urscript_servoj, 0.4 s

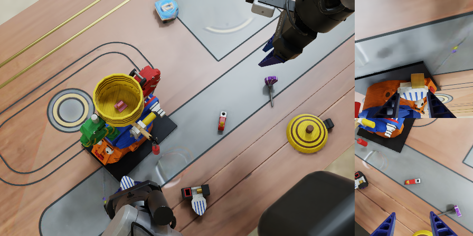R joints -90 -93 51 -93 -122 88 -88, 396 -257 275, 25 43 -87, 53 -81 -24, 41. L joints -46 48 -29 -135 47 101 -143, 394 122 79, 46 -13 -88, 27 96 -1, 33. Camera 142 183 1201, 26 -21 -94, -63 -78 0
servoj([-1.5745, -1.6250, 0.8946, -1.6193, -2.1341, 1.5301, -1.5441]) # right
rq_move(153) # right
servoj([-0.8108, 0.8446, -0.5115, -2.3481, 0.8124, 1.7548, -2.5025]) # left
rq_move(173) # left

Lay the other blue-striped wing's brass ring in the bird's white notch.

rq_move(156) # right
servoj([-0.8686, 0.7228, -0.6559, -2.4171, 0.7259, 1.8075, -2.5565]) # left
rq_move(255) # left
